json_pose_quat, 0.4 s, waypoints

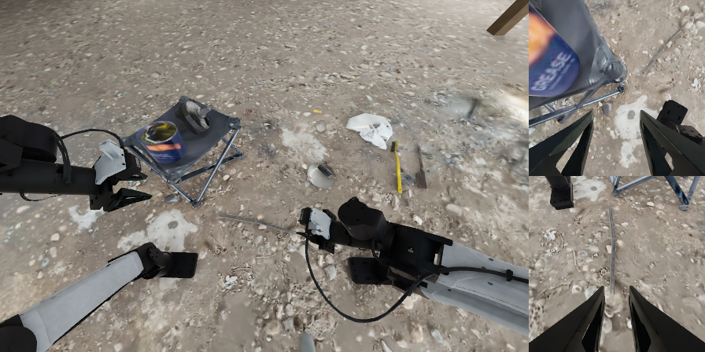R 112 -89 82, 17 72 -67, 97 -24 -1, 34. L 193 346 203, 25 -42 -87, -86 -50 -1, 63. Camera 51 13 568, 43 3 -90, 2 -100 -2
{"right": {"position": [0.112, -0.089, 0.082], "rotation": [0.251, -0.721, -0.563, -0.315], "gripper": 0.034}, "left": {"position": [0.193, 0.346, 0.203], "rotation": [0.122, 0.838, -0.483, 0.222], "gripper": 0.063}}

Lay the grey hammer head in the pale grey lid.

{"right": {"position": [0.111, -0.090, 0.081], "rotation": [0.250, -0.723, -0.560, -0.317]}, "left": {"position": [0.202, 0.391, 0.088], "rotation": [0.180, 0.808, -0.437, 0.351], "gripper": 0.061}}
